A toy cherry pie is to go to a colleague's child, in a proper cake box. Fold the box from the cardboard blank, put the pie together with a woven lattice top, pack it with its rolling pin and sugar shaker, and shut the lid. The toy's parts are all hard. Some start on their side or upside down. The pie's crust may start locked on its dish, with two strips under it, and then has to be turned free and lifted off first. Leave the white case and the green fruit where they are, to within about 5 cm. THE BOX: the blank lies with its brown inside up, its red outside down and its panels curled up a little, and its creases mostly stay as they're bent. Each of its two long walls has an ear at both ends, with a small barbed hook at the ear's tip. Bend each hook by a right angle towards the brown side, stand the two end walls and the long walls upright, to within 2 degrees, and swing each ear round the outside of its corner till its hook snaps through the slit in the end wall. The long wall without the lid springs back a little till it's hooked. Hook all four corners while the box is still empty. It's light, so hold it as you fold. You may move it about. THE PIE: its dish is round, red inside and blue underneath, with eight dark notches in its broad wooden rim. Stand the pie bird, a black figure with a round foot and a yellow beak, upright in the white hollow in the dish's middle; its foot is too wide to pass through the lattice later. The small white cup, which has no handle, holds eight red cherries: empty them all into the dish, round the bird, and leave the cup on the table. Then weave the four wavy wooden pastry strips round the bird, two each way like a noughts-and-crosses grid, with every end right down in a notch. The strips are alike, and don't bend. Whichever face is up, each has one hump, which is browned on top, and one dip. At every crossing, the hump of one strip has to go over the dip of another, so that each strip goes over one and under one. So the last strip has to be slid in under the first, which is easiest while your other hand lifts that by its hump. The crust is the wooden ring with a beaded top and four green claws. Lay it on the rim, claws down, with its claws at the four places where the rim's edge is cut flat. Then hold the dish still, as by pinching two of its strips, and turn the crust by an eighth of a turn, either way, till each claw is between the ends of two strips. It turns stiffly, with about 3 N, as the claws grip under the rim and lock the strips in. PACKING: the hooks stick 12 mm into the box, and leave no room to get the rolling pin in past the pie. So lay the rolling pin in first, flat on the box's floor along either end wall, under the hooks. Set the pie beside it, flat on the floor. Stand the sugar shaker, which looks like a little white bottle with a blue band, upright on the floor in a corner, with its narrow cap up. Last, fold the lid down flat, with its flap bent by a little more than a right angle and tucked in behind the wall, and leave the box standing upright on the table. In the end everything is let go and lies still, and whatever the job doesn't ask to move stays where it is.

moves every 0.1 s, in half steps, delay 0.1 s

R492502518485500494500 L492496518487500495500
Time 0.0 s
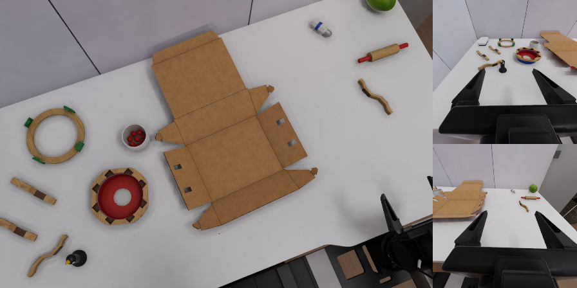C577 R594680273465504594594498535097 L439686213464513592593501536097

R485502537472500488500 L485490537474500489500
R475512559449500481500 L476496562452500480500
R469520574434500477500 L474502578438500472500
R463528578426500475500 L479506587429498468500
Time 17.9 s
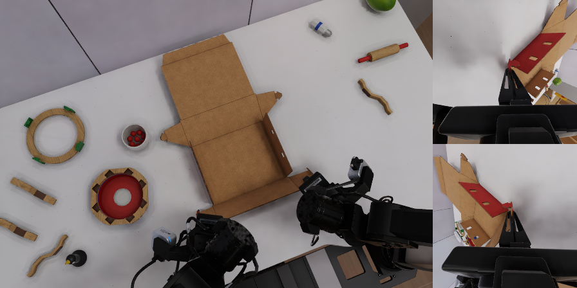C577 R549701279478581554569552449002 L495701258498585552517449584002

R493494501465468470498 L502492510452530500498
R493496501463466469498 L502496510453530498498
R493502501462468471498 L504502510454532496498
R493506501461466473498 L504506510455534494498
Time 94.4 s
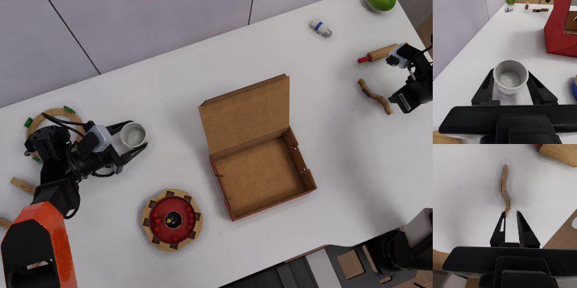C577 R604702328485597519580501560022 L458703305575535556559501419058

L497526501
L497512497498500499523
L497506497498500499523
L496502498498500499519
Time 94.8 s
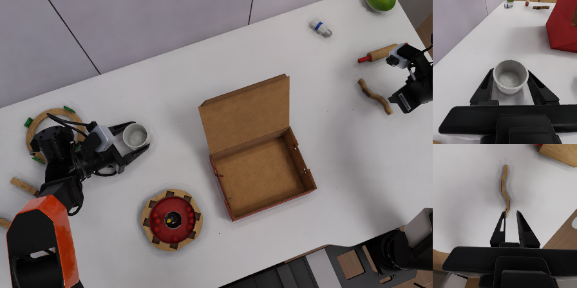C577 R604702328485597519580501560022 L458707306576534555559500419068

L498500499
hold
hold
hold
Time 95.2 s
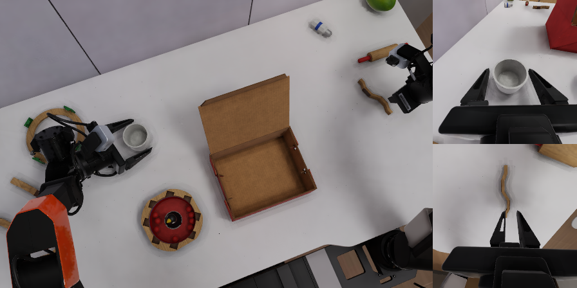C577 R604702328485597519580501560022 L458707306576534555559499419079

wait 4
R496508500
R494518500
R491530501499498497500
R492536499
R491538501
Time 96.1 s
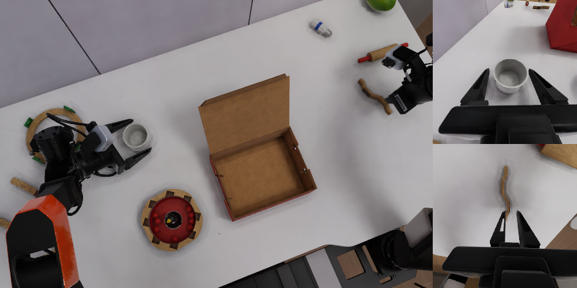C577 R603706329486597520579499561022 L457707306576534555559499419079

R494536500
R494526500
R494518498498498499500
R496510498500498500478
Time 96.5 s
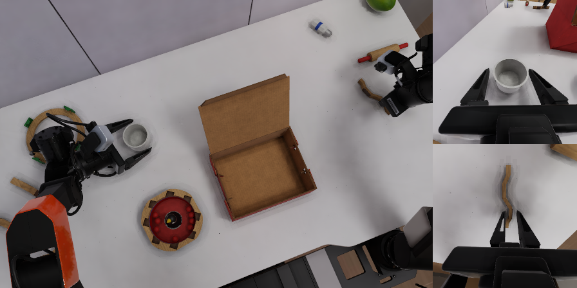C577 R602711329486597520579499561022 L457707306576534555559499419079

R498506499500500500478
R498502499500500500491
R500502500500500500495
R498502499500500500495
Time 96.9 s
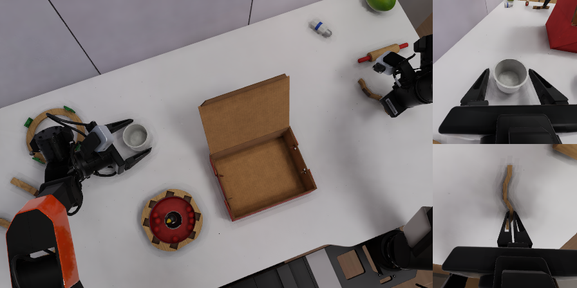C577 R602712330486597520579499561006 L457707306576534555559499419079

R498502499500500500495
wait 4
R500482500
R500462500
R474448480501498509495
R450444459501496518495
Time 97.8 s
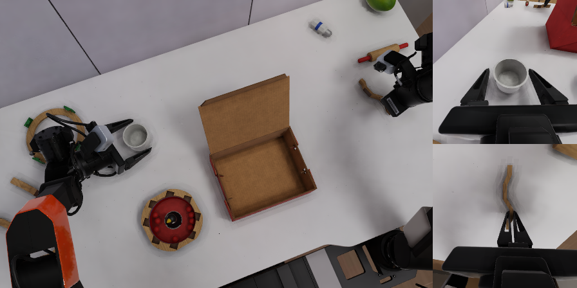C577 R601709328485597518579501561006 L457707306576534555559499419079

R429444438499494523495 L484492487
R421446430498496525495 L469482476502500501500
R416448426496494524495 L459454474
R416448426495492526495 L460428477
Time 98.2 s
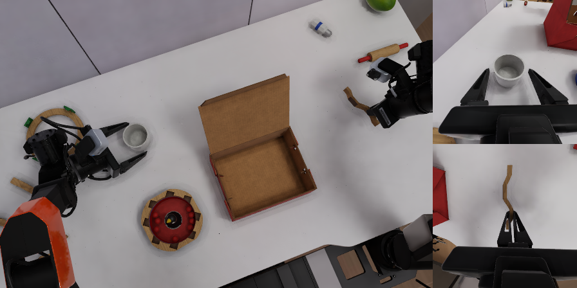C577 R586701317468594514576516563006 L454706303577535554558498419079

R416448426494492526495 L476394490
R419450425490492524495 L490374498
R419450425488490523495 L499364502507500503500
R419452425486490522495 L502364501507500503500
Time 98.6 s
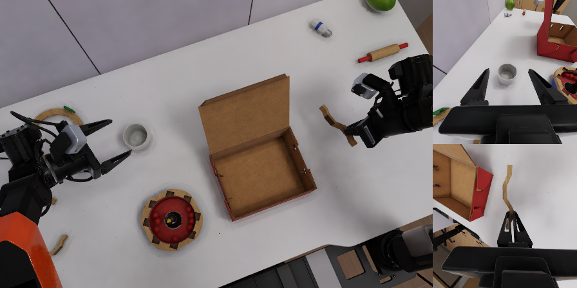C577 R569693303452587505569535564006 L450688300576535554559497419079

R416456426484490522495 L514384488507502505500
R416458426484490522495 L525402476506504507500
R414466425481488520495 L544436451510516522481
R414472425479484519495 L559460431518530536481
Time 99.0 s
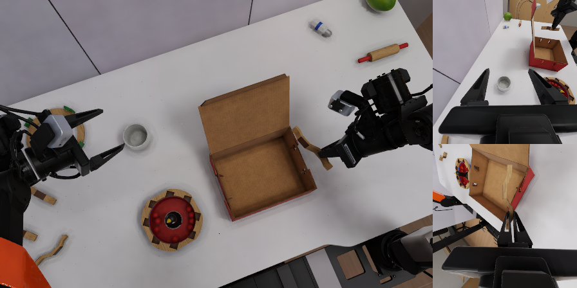C577 R551685288439579490559554560006 L452669297576536554557502418075

R414476425475484518495 L573478414515536537473
R412478424474484515495 L578488407513536536482
R412480424471482512495 L582492402513540536475
R412482424470480509495 L583490400516544535483
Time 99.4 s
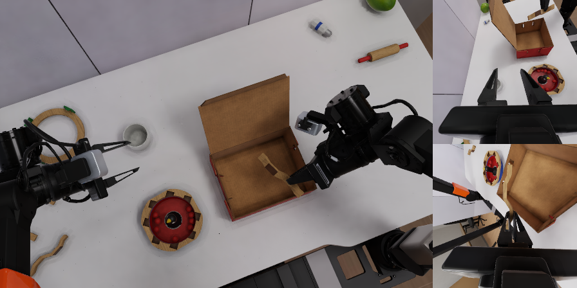C577 R534681272432567469546571553006 L465667281576551540532524408041

R412482426469478507495 L580490403518548534491
R410484425468478504495 L575492404517552533500
R413488429468478499495 L576496402515554530500
R415490430468476498495 L578500401516554528500
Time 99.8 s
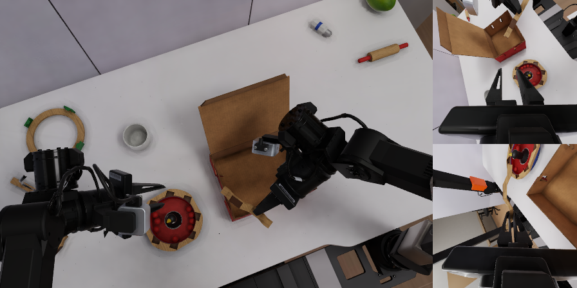C577 R517676256436554446536584541006 L479667263572566521492538408028

R436496451477482497495 L562500424513540521500
R455502468486488496495 L542498446509528515500
R477502488493494497495 L518498473506514507500
R491498496 L508500486
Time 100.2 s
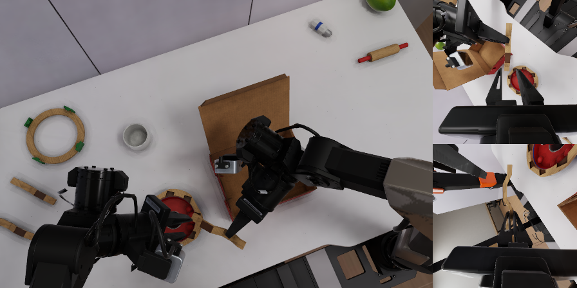C577 R506675247443546432534588532006 L489667251567574510465543417028

L502502494
R501496503
R501494503
R499494502
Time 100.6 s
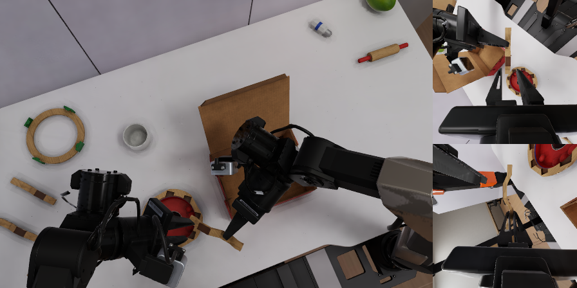C577 R505675246444546431534589532006 L489667250567574509464543417028

R499496502
hold
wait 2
L505506504501498503500
L511514509502496505500
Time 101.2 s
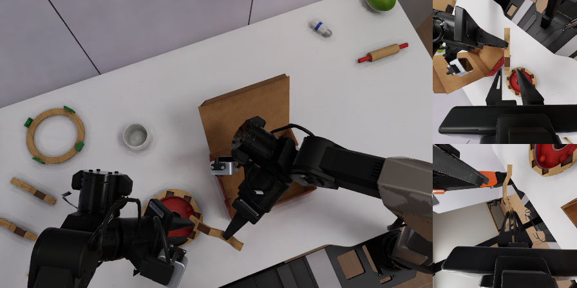C577 R505675246444546431534589532006 L490668250566574509464543417028

L520520510
L523524507501500503500
L522526505
L521524502
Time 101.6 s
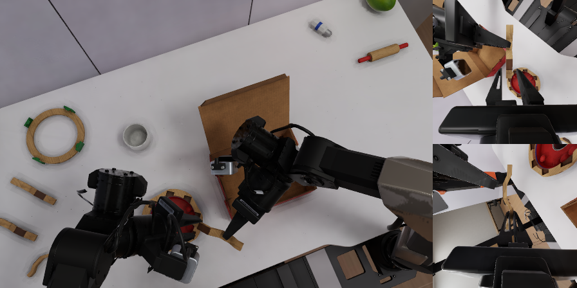C577 R505675247444546431534589532006 L493672252564576511464543417028

L514518502
L508512501
L504506502497500501471
L502502501497500501471
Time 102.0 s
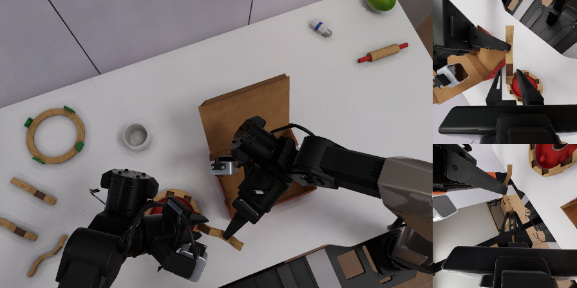C577 R505675247444546431534589532006 L495674252564576511463543417021

L502502501500500500486
L501502503500500500488
L500500500500500500488
L500500500500500500488
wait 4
R500500500500500500519
R500500500500500500519
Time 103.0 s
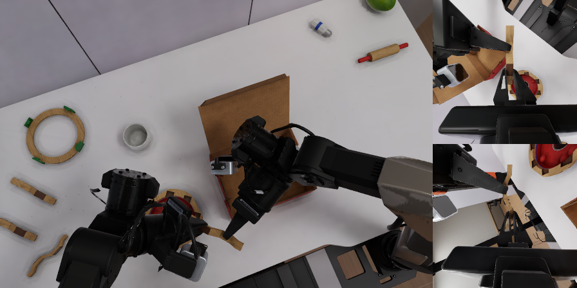C577 R505675247444546431534589532008 L495674252564576511463543417013

R501500503500502500513
R502498505
R511492515
R520484526
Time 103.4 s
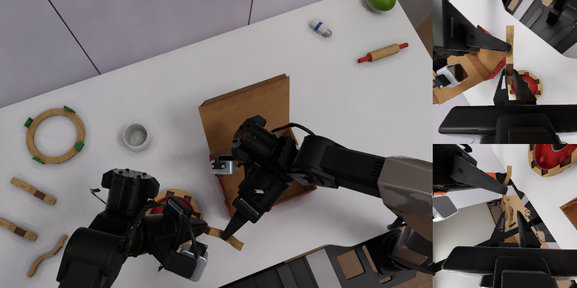C577 R506675247444546431534589532023 L495674252564576511463543417013

R531472541
R539466551
R540466556 L494506498490484504490
R537470552 L488512497479468509490
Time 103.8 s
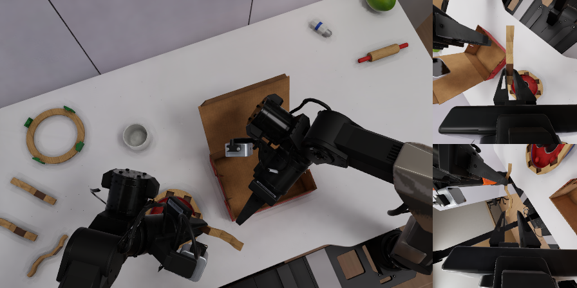C577 R513669255444546431532589533023 L495675252563577511465541416013

R523480538 L483520493471452512490
R513490525 L479524493467442512490
R506500511 L478524491469436511490
R500502504 L477524493473434513490
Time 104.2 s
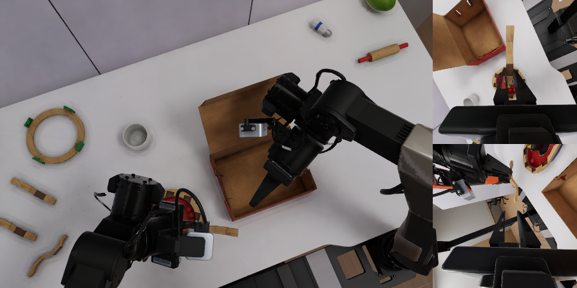C577 R517665261444546432533589532023 L491680251551585514498517402013

L480522490476434511490
L480522492478432510490
L480524492484432508490
L478524491486432507490
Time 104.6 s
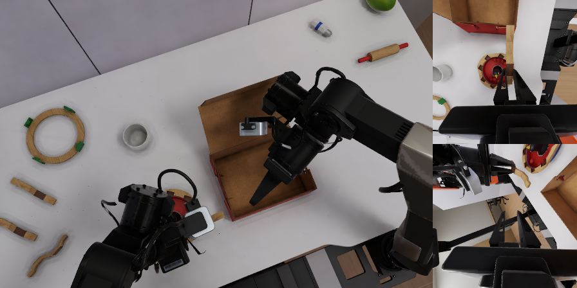C577 R517665262444546432534589532023 L486685251534592520547501412012

L479524489490430504490
L480524492494430504490
L480524490498430504490
L482524490500430500490
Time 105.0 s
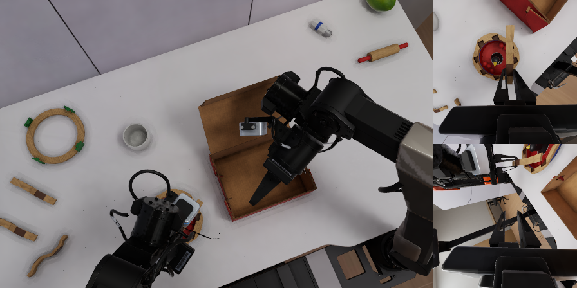C577 R517665262444546431534589532023 L481691250517595527586499449012

L488536493500456500490
L492550494500482500490
L495544496499494502490
L495534496
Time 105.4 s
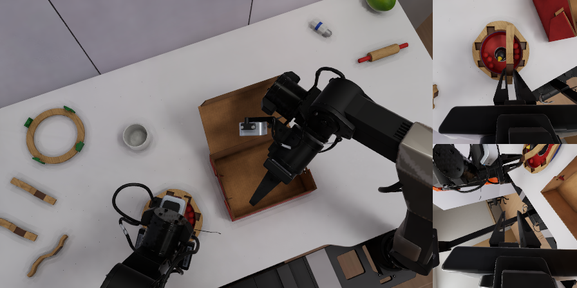C577 R517665262444546431534589532023 L479698249509595531597499475013

L498516499
L499508497
hold
hold
